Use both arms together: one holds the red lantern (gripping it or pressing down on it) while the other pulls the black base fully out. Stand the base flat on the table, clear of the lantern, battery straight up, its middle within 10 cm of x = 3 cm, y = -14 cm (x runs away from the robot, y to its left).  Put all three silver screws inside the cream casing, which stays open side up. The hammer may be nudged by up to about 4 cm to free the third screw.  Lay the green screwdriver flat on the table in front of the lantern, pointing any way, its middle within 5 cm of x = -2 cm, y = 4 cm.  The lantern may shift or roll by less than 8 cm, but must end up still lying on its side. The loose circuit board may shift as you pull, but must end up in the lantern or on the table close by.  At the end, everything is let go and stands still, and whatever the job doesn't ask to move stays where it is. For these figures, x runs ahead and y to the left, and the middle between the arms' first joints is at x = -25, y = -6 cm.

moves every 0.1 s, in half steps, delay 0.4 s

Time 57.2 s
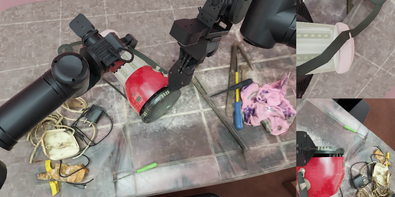C568 R518655319467586462436510576000e606586288 L477680359507592539575469558097e421614261

R503510490 L495504514
R503510490 L497506510496500496490
R503510492 L495508508495498493490
R503508494 L495510508493498493490
R501508494 L495512508493498493490
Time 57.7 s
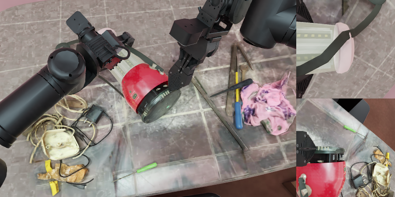C568 R518655319467586462436510576000e606586288 L475680361507592539575470559097e422613261

R500508496 L495510508493498493490
R500508496 L495510506495498493490
R498508502 L495506506
R495506508 L496504504
R493504509 L498504502
